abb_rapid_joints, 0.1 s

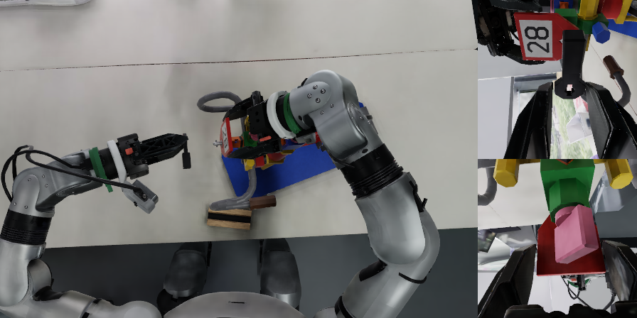R joints -126 -47 107 30 -93 -19 -77, 300 14 261, -16 72 -68, -99 -15 6, 52. L joints -51 82 -36 6 -2 -55 -20, 292 96 243, 37 -90 -25, -12 22 -97, 22. Camera 176 -7 862, 15 2 -99, 3 -100 -1
T_ROB_R: MoveAbsJ [-126.4,-46.8,107.1,29.7,-92.8,-18.8,-76.7], vmax, fine, tool0;
T_ROB_R: g_MoveTo 51.7;
T_ROB_L: MoveAbsJ [-50.8,81.9,-36.1,5.8,-2.0,-54.9,-20.0], vmax, fine, tool0;
T_ROB_L: g_MoveTo 22.4;

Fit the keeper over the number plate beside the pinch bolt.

T_ROB_R: MoveAbsJ [-126.3,-46.6,107.1,30.0,-92.8,-18.8,-77.1], vmax, fine, tool0;
T_ROB_R: g_MoveTo 10.2;
T_ROB_L: MoveAbsJ [-49.0,82.1,-34.9,-0.8,1.7,-48.6,-16.6], vmax, fine, tool0;
T_ROB_L: g_MoveTo 0.0;
